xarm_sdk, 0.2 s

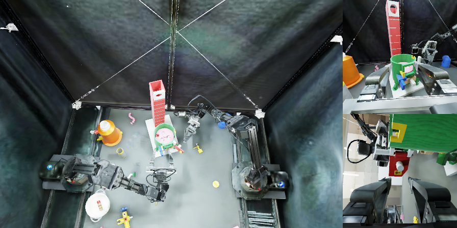R 181 -100 126, -87 47 -16, 20 4 -98, 28. L 101 24 169, 99 -1 16, -1 -100 2, 61. Camera -207 7 1226, 44 -2 -90, 4 -100 4
right.set_servo_cartesian([181.3, -99.6, 125.8, -99.4, -7.5, 62.6])
right.set_gripper_position(379)
left.set_servo_cartesian([100.5, 24.0, 169.1, 5.4, -80.5, 174.1])
left.set_gripper_position(841)

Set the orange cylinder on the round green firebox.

right.set_servo_cartesian([171.9, -109.5, 131.3, -106.0, -11.5, 64.2])
right.set_gripper_position(401)
left.set_servo_cartesian([106.4, 64.6, 183.9, 9.0, -81.8, 174.4])
left.set_gripper_position(834)
